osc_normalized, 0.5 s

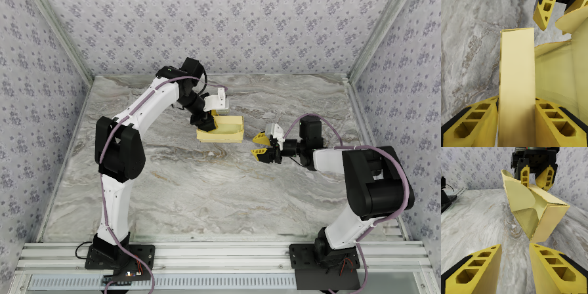R 326 -113 109, 23 93 -27, 97 -23 3, 36. L 408 21 134, -2 -56 -83, -100 3 0, 36. Camera -112 -3 855, 50 1 -86, 0 -100 -1

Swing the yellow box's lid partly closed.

[0.362, -0.008, -0.249, 0.094, -0.007, 0.225, -1.00, -0.004, 0.007, -0.196, 0.000, 0.000, 0.000, 0.30]
